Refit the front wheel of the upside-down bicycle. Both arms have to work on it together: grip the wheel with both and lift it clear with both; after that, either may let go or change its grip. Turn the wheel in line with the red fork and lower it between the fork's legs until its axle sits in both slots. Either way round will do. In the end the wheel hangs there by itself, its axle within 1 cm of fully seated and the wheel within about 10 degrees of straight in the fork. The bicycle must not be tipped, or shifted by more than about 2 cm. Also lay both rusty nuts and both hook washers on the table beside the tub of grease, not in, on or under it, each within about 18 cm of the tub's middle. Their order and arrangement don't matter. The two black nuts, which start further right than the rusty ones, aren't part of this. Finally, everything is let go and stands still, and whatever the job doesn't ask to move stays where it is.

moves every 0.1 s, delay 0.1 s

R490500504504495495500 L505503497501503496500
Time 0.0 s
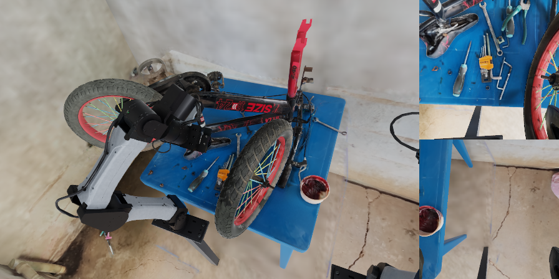C551 R612638322518588544592501460098 L461636358519587545591500460098

R480500507509489491500 L511506493502506492500
R472499510513485486500 L513505489502508489500
R472491513517484483500 L515500488503510487500
R475488518519483482500 L516495488502510487500
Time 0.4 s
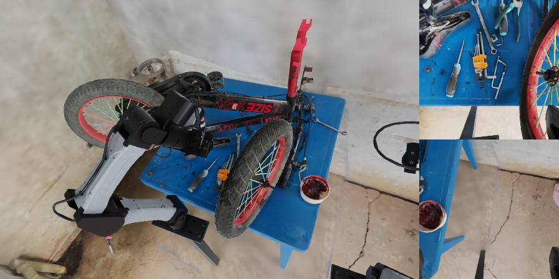C551 R602641322518583552596496473098 L463639355528586544589494455098

R478489521519484482500 L516495488501511489500
R479490521519484482500 L515493486500511490500
R477489521520484481500 L512493485499511491500
R477486521521485481500 L511493483498510492500
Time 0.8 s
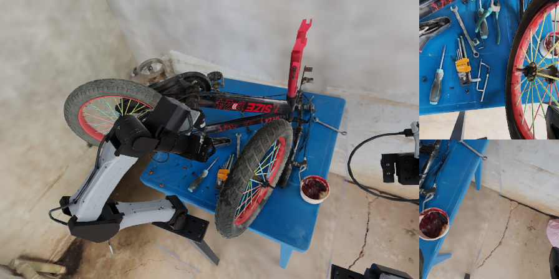C551 R592642326518572567598484491098 L466638350540583540584485448098

R476484521521485482500 L509493483497510493500
R477483521521485482500 L508492482497511493500
R477483521521485482500 L506490481497510493500
R476483520522485482500 L506490480496511493500
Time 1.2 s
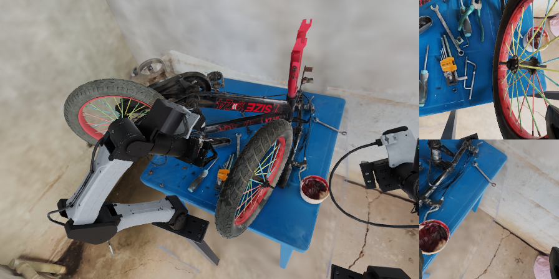C551 R582643329514559580595468507098 L467637346548581534578478442098

R475482519522485483500 L505490479496510493500
R474481519523485483500 L505490479496511493500
R473480519523485484500 L504491479497511492500
R472479518523485484500 L505491479497511492500
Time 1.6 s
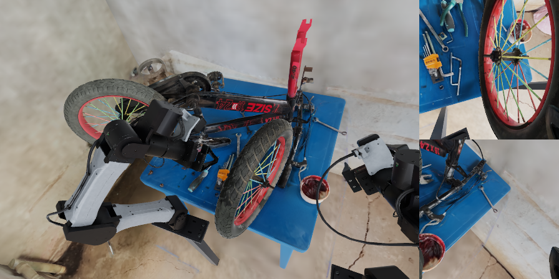C551 R572644333506545589585452519098 L469635341555580525572471436098

R472478517523485484500 L506492479497511492500
R471477516524485484500 L507495480497511492500
R470477515524484485500 L508497480497511492500
R469477515524484485500 L509498481497511492500
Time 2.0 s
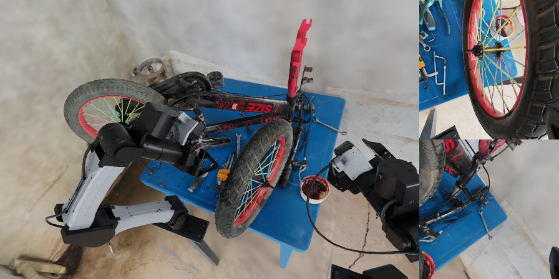C551 R563645338495532595572436526098 L470634335561577517564464432098

R468476514524483486500 L511497482497511491500
R466476513524482486500 L512497484498511490500
R464477513524481486500 L513497483498511489500
R474479509519486490500 L511495488500509491500
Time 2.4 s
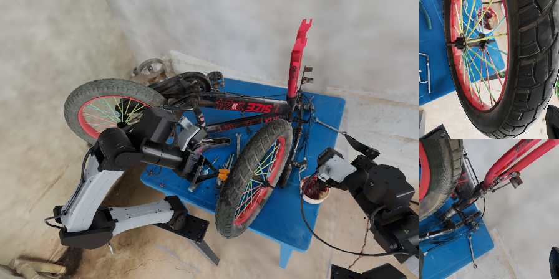C551 R554643341482518597557422525098 L472636330567574508556457429098

R475478507518486491500 L511493489500508491500
R476479505517487492500 L510493490500507492500
R475479504517487492500 L510495489499507492500
R481484502514490494500 L508495492500505493500
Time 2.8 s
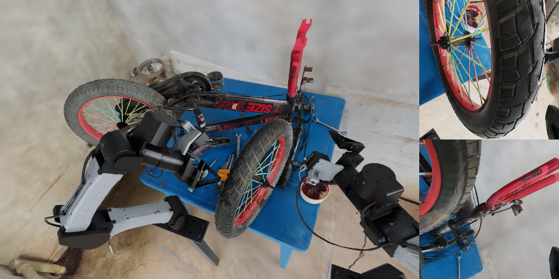C551 R547643345472511595545414523098 L473636327571571503549454426098

R484485501512491495500 L507494494499504493500
R486485501512492496500 L507494494499504494500
R485487502511492497500 L507494493499504494500
R486489501510492497500 L506494493500504494500
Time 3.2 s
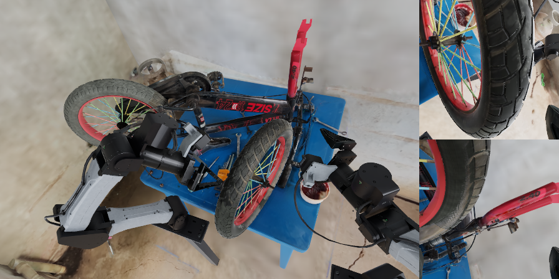C551 R544642346466506594539410520098 L475636326572569499545452425098

R486489501509493497500 L506494493500503494500
R486488500509493497500 L505494494500503494500
R487489500509494497500 L505494495500502495500
R491489499508495498500 L505495498500501496500
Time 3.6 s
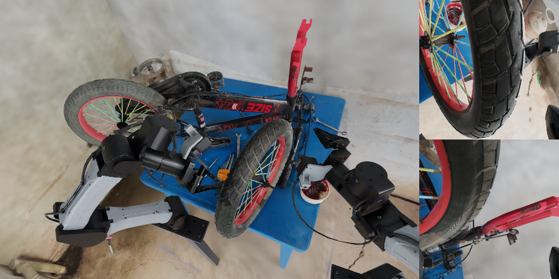C551 R541642347461505592534408519098 L475635324574567497542450424098

R494489499507496500500 L504495499500501496500
R496490498505497501500 L504495500500500497500
R497492499504498501500 L503496500500501497500
R498493499504499501500 L503496500501501497500
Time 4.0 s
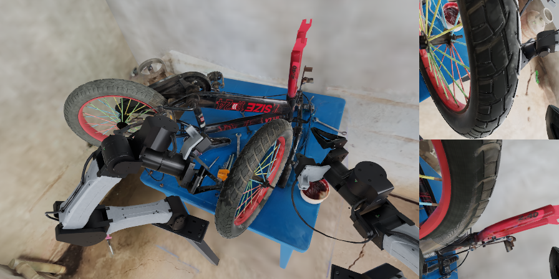C551 R539641347459503591532407517098 L475635323574567496541450424098

R498493499504499501500 L503496500501501497500
R498494499503499501500 L502497500
R499496499 L501498500
R499498500
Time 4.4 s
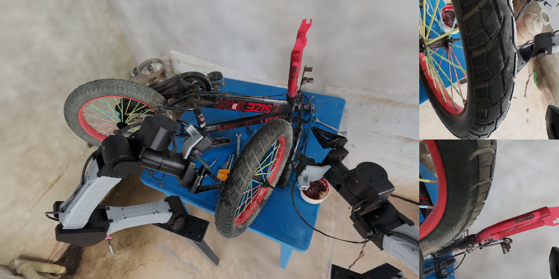C551 R539639346458500591533407515098 L476634323576565496539449424098

hold
hold
hold
hold
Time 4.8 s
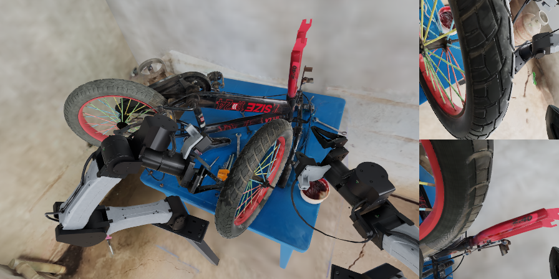C551 R539639346458499591533407514098 L476634323576565495539449423098

R487500505500492500500 L508507498
R473500511499485500500 L516513496499500500500
R467498512499478500500 L519514497498499500500
R466487508502475501500 L519510502498495498500
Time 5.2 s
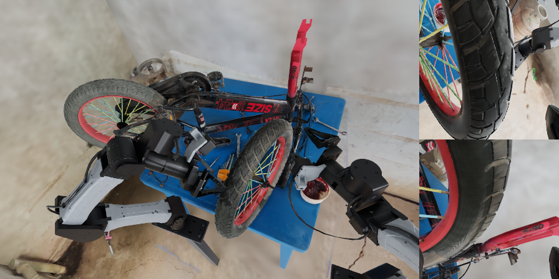C551 R533645349448506585529407524098 L479638320574566491536449422098

R468476504505473502500 L520506505499494497500
R468475503505471503500 L520507505500495498500
R469480506504478502500 L520507504500496498500
R473485506503485501500 L519507505500496498500
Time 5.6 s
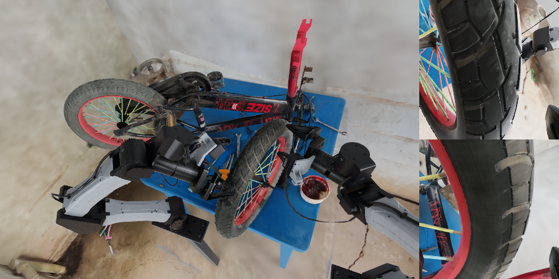C551 R523642353428503570524408530098 L484641320576565492537448423098

R478486506503491501500 L518508504500496499500
R483486507503494501500 L516506504500496500500
R486487508503496501500 L513505503500497500500
R489489508503498501500 L511504504500497500500
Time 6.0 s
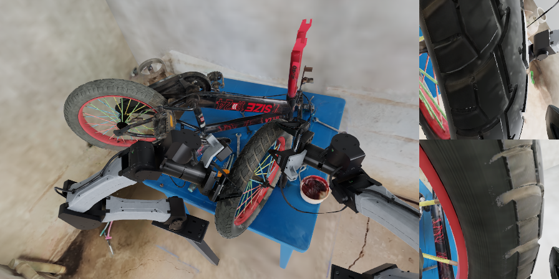C551 R518642355423503564523408531098 L488644320576564492537447424098

R490489507502498501500 L509505503
R491489507 L509505502
R491488507 L509505501
R492489507502499501500 L509505502
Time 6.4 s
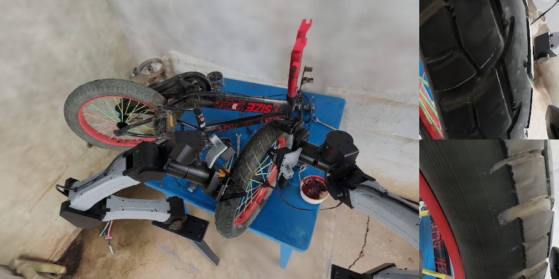C551 R515641356422503563522408531098 L490645321577564493537447424098

R494490506 L507504502
R497490505 L505502502
R499490504 L503502502
R499489504 L503501501
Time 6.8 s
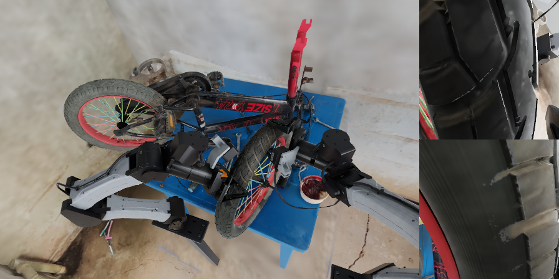C551 R514641357422503562522408531098 L491646321577564493537447424098

R499489504 L503502501
R499490504 L503502501
R499492503 L502502502
R500498502 L501501502
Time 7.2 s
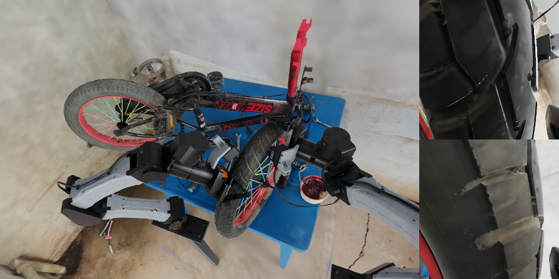C551 R514639357422501562522407529098 L492646321576564493538447424098

hold
hold
hold
hold
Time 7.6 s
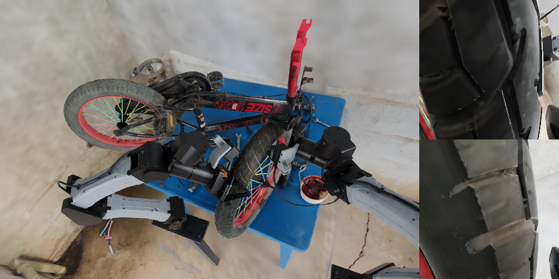C551 R514639358422501562522407529098 L492646321576564494539447425098

hold
R500501500499500500460 L500500500500500500460
R500501500499500500460 L500500500500500500460
R500501500499500500460 L500500500500500500460
R500498500501500500460 L499502501500499501460
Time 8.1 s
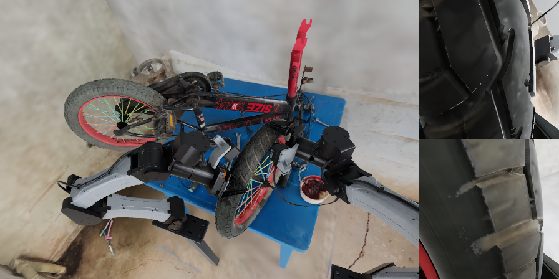C551 R513639358422502562522407530067 L492646321577564493537446424059

R500498499501500500460 L498502501500499501460
R500499499501500500460 L498502501500499501460
L499502501500499501460
R500484498504500501490 L498494500501500500490
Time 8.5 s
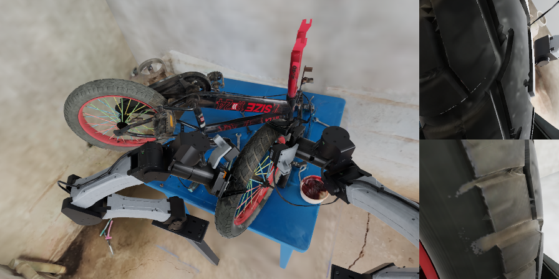C551 R513639358422502562522407530067 L492646321577564493537446424059

R499468496508500501490 L497487500502500499490
R499467496508500501490 L497486500
R499453493513501501490 L496483498504500497490
R500438491519502501490 L496479498506500494490
R502438491519503502490 L497479499506499494490
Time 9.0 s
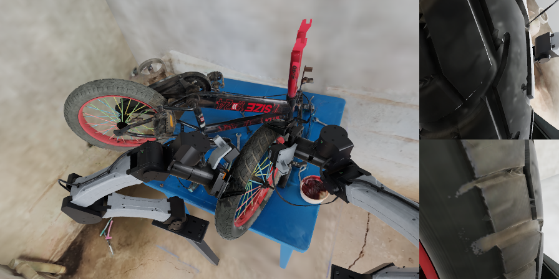C551 R511639357420504560519407532067 L491646319575565493538448424058

R502428487524505500490 L497477499510500490490
R505428488523505502490 L499477501510500489490
R505421486526506501490 L499475502513500486490
R507426490525506502490 L501477504512500487490
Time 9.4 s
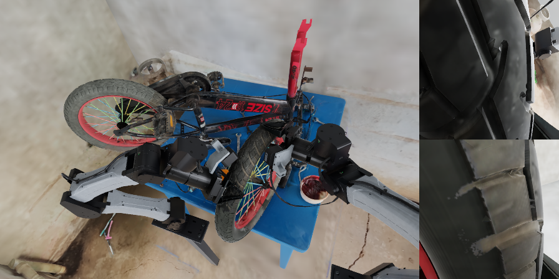C551 R509636355420506560514405529067 L489645317576565494537449422058

R508428490525505503490 L502478505511500488490
R507426488526506502490 L503479505513500486490
R507428488525505503490 L504480506512500487490
R507425487527506502490 L502479505514500485490
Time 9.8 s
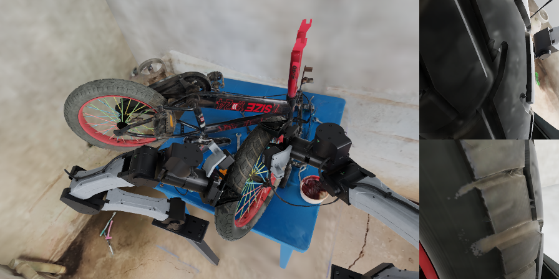C551 R508633353421507561509403524067 L488646316578562496534452419058

R509427490525505504490 L504477507512500487490
R510429491524504505490 L505477508511500487490
R510428490525505505490 L505477507511500487490
R509429489525504506490 L505476507511500487490
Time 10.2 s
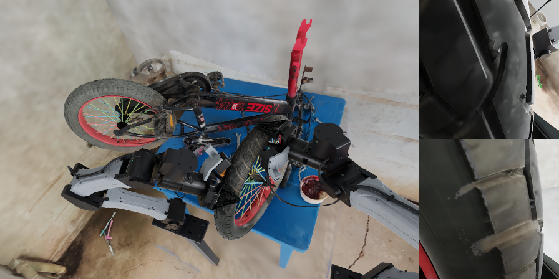C551 R507632352422508562506403521067 L487646315580560497532453418058

R510429490525504506490 L505476508511500488490
R511428491524505506490 L505476508510500488490
R511429491524504506490 L505475508510500487490
R511429492524504507490 L505475508510500488490
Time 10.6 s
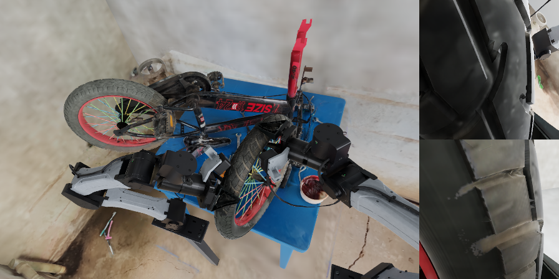C551 R507632351422509562505402520067 L487646315581559498531454417058

R512430492524504507490 L505475508510499488490
R509428489525504506490 L505476507511500487490
R509429489524504506490 L505478507510500488490
R509430489524504506490 L505480506510500488490
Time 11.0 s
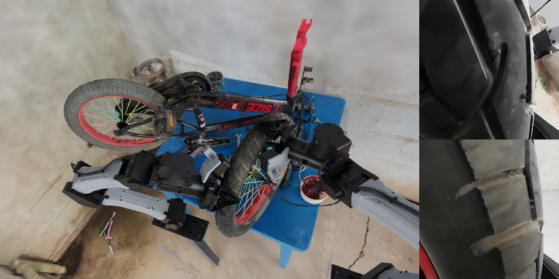C551 R506629351422507563503401515067 L487646315582558500530457415058

R509432488524504505490 L505481504509500487490
R508432486524504505490 L505482503509500486490
R508432485524504505490 L505482502509500486490
R509431486523504505490 L506481502509500486490
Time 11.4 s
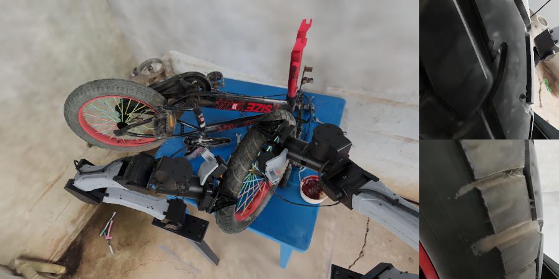C551 R505628350423506564500401510067 L486647315584555502528461412058

R510432488522504506490 L507479503507500487490
R511434489521503507490 L508478504506500489490
R511435490520503508490 L507478504505500490490
R511436490519503509490 L507478504505500490490
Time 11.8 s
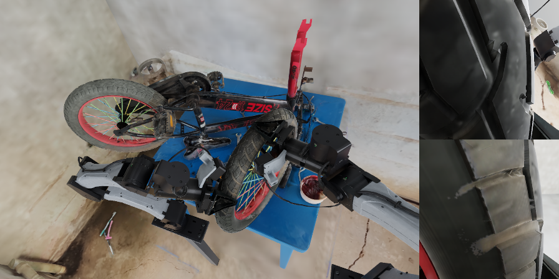C551 R505627349423507564498400508067 L486647315585553503527462411058

R511436490519503509490 L507478503505500489490
R512436491519503509490 L507479503504500490490
R511439491518502509490 L507480503503500491490
R507446492516501509490 L505484502501500493490
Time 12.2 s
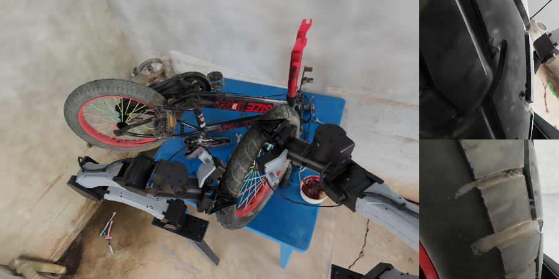C551 R506622348425504566497400503067 L487644316587549505524466409058

R504455493514499509490 L503490499498500495490
R502461494512499509490 L502494498496500497490
R501464494511498509490 L501497497495500499490
R501466494511498508490 L501498496495500499490
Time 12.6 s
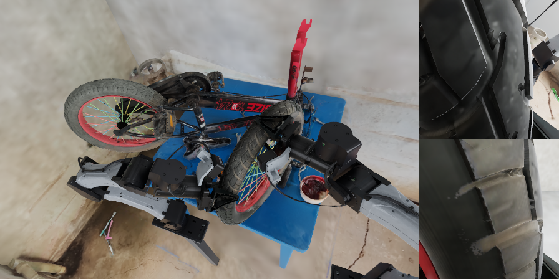C551 R507620348426502567498400501067 L488642317589545506523468408058

R500466494511498508490 L501498496495500499490
R499467494511498508490 L500499496495500499490
R499468494512498507490 L500500496495501500490
R500468495512498506490 L499501496496501501490
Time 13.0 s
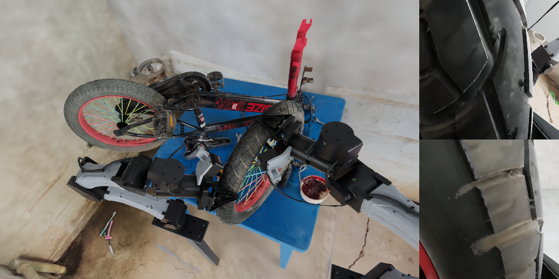C551 R508619348427502568499400503067 L488641317590543507523466409058

R499468494513498506490 L499502496496501501490
R499468495513498506490 L499502496497501501490
R500469495513498506490 L499503496497501501490
R499469495513498506490 L499503496497501501490
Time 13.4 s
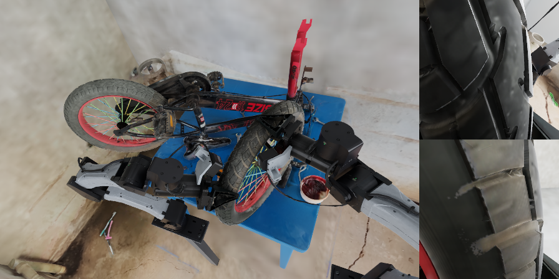C551 R508619348427502568499400503067 L488641317590543507523466409058

R499469495513498506490 L499503498497501501490
R500468495513498506490 L499502498
R500468495514498506490 L499502498
R499467495514498506490 L499502498
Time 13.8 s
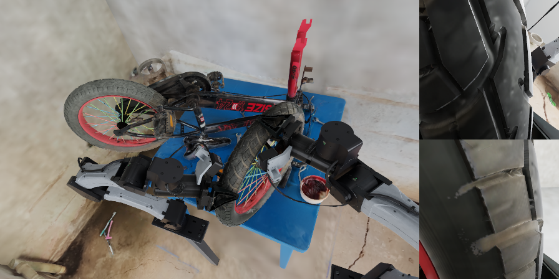C551 R508620348427504568499400505067 L488641316590543506523464409058

R500467495515498506490 L499502498
R499467495515499506490 L499502499
R499467495515499506490 L499503499
R499467496515499506490 L499503499
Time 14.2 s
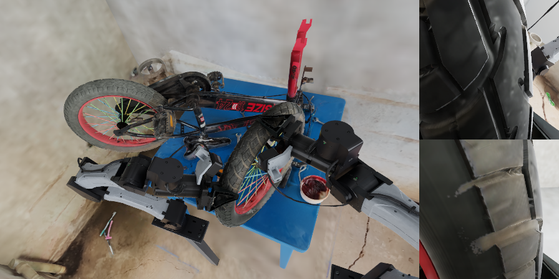C551 R508620348426504568499400505067 L488641316590543505522464409058

R499467496515499506490 L500503499
R499467496515499506490 L500503499
R499467497515499506490 L500503500
R499458497515499507490 L499503500500500501540
R499450497515499507490 L499502500500500501540
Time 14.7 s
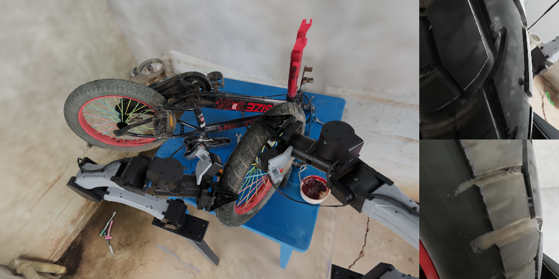C551 R508620348426504567499400505067 L488640316591542504521462410064

R510440500517501507490 L486497498499498501533
R528433511515508511490 L473504496501496505500
R535436517513512513490 L469511497503495508500
R545440523511516513490 L476517508504489507500
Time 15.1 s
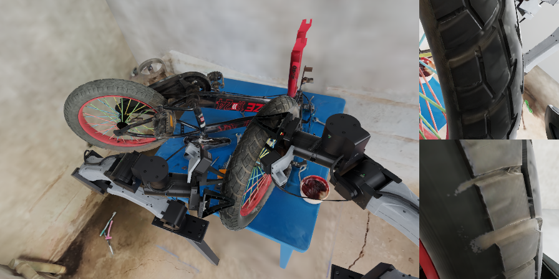C551 R507610343418501558496400496067 L483630308594532492510449414097

R551445527509519511490 L486524520506482507500
R553449528507520510490 L491526521506480505500
R543458525506518510490 L494523519509483505500
R544460523506519509490 L502523518509483503500
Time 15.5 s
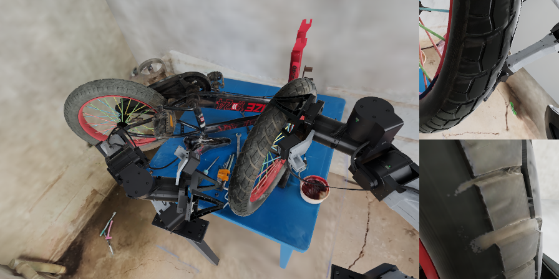C551 R519601347424498565497400493067 L479630308595532496517439422097

R546459524506520509490 L509523518509483501500
R550457525506522510490 L513525514508484499500
R556455526507526510490 L521529510505485497500
R559454528508530511490 L528529509502486495500
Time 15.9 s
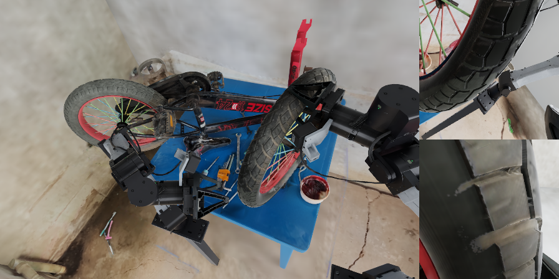C551 R528596349429499570496400494067 L483633311596527510526433430097

R553458526508528511490 L525526508503489496500
R552461525509530511490 L530525503502493496500
R551464524509530512490 L534527501501495495500
R549467523508530512490 L536532502502495497500
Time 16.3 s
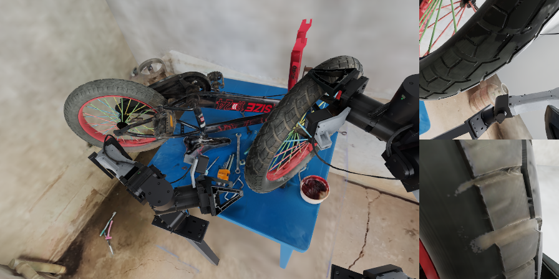C551 R537590352440497580495400493067 L492636315596517522527423443097

R550468523509531512490 L539535501502496499500
R550467522510532513490 L541535500501496498500
R551465521511533513490 L543537503500495498500
R546464518512529513490 L530533501
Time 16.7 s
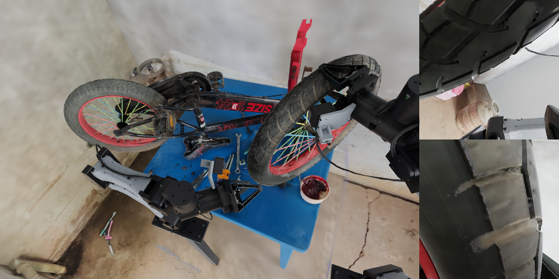C551 R543591354453500588494400496067 L505642317595510530524417450097

R545464516513529513490 L529531503500498499500
R544464513513529514490 L530532506498497498500
R545464512514530514490 L536538510497494498500
R541464510514527514490 L528539505500496502500
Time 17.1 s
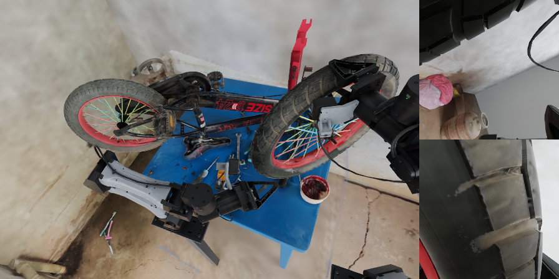C551 R550591357467500594493400498067 L516645319594503534519411458097

R540467510514527514490 L527537505499497501500
R540469510514527514490 L526531509497496498500
R541472510514528515490 L533536513496494498500
R539472509514526514490 L525535508499496502500
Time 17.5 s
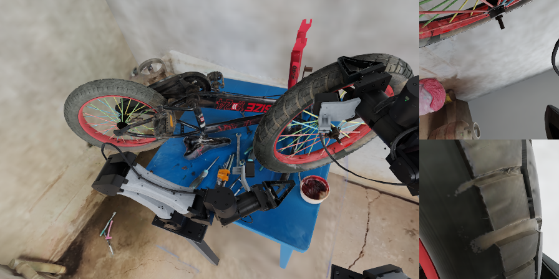C551 R553591357479500598493400498067 L526653321592501539516408465097

R540475509514527515490 L525528508498496500500
R541478509514527515490 L528523509497495497500
R542480509514528515490 L535531513496493498500
R539480509514526515490 L526534509498495502500
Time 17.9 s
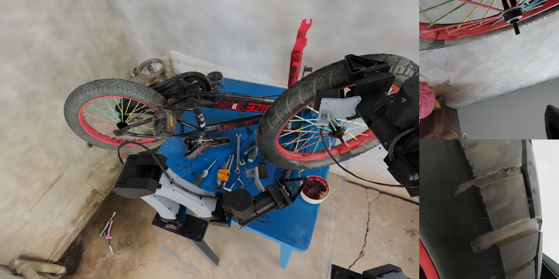C551 R558591358490500600493400499067 L537657324590496543509404473097

R540483509514526514490 L524533511497494502500
R540486509513527514490 L526531512496493500500
R541488510513528514490 L533539515495492501500
R538488510514525514490 L524542512498493505500
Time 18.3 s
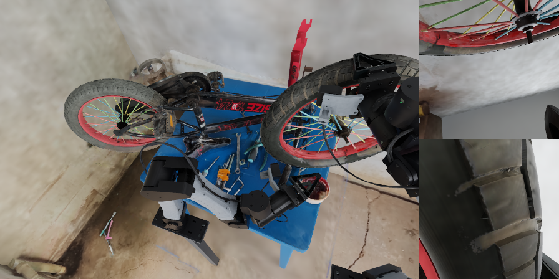C551 R562591358502500600493400500067 L548660326587490548499402481097

R539490511513526514490 L522542513497493506500
R540492512513526514490 L525540514496492504500
R542493513513528514490 L533545516494491504500
R538493513513525514490 L524547513497493508500
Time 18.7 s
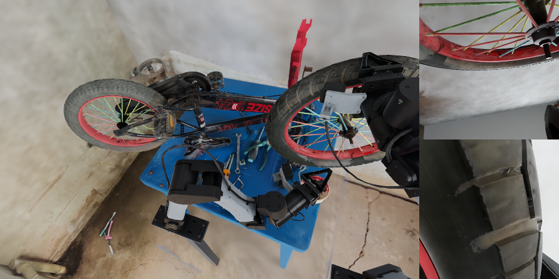C551 R567591358513500599493400501067 L558663330584486553490401490097

R540494515513526513490 L523550513496492508500
R542495517513527513490 L525549514495491507500
R543496518513528513490 L533553516493490506500
R540495518513526513490 L523553513496492510500
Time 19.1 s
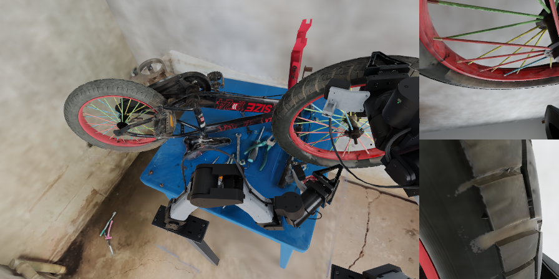C551 R571592358523501597493400502067 L568667333579484559481402498097

R543493516513527512490 L523555513495492510500
R545490514514528512490 L526557513494491510500
R547487512515529512490 L532560514493491510500
R543484510516527511490 L523562511495492514500
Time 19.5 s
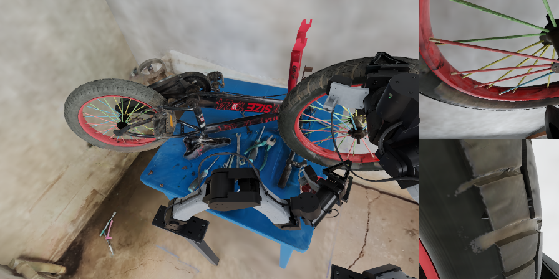C551 R577595361534504594493400506067 L577669336573481565469405507097

R541482508517527511490 L518562510496493517500
R538481506517526511490 L516559509497493517500
R536482506517525510490 L517557508498493516500
R535484506516524510490 L515559507498494517500
